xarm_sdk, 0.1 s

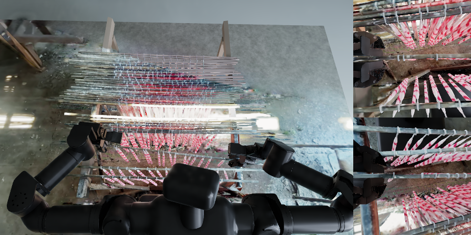R 270 -234 689, 3 35 -94, 99 -10 0, 10. L 334 412 700, 0 0 -100, -99 12 1, 10. Camera 18 54 1859, 38 -1 -92, 1 -100 1
right.set_servo_cartesian([269.6, -233.9, 688.7, -179.9, -20.3, 84.0])
right.set_gripper_position(102)
left.set_servo_cartesian([334.3, 411.6, 699.7, 179.7, 0.1, -96.6])
left.set_gripper_position(105)

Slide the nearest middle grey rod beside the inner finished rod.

right.set_servo_cartesian([268.7, -233.7, 688.4, -180.0, -20.3, 84.4])
right.set_gripper_position(0)
left.set_servo_cartesian([325.4, 412.3, 700.7, 179.8, 0.1, -95.4])
left.set_gripper_position(0)
